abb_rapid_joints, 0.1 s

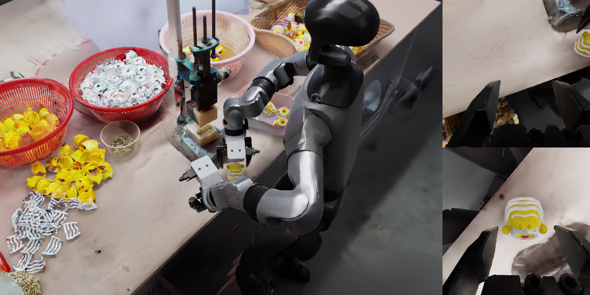R joints -63 -15 75 -3 -12 57 68, 195 31 35, -11 14 -98, 87 49 -2, 63. L joints 50 80 29 -33 -60 25 -17, 189 222 112, 52 -37 -77, -58 -82 1, 58. Camera -149 805 1004, 31 -61 -73, -90 -44 0
T_ROB_R: MoveAbsJ [-62.6,-14.5,75.2,-3.3,-12.2,57.2,68.2], vmax, fine, tool0;
T_ROB_R: g_MoveTo 63.3;
T_ROB_L: MoveAbsJ [49.6,79.6,29.1,-33.4,-59.7,24.8,-16.9], vmax, fine, tool0;
T_ROB_L: g_MoveTo 57.5;

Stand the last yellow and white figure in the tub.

T_ROB_R: MoveAbsJ [-62.0,-14.2,76.0,-2.3,-12.5,56.2,67.4], vmax, fine, tool0;
T_ROB_R: g_MoveTo 34.2;
T_ROB_L: g_MoveTo 57.2;
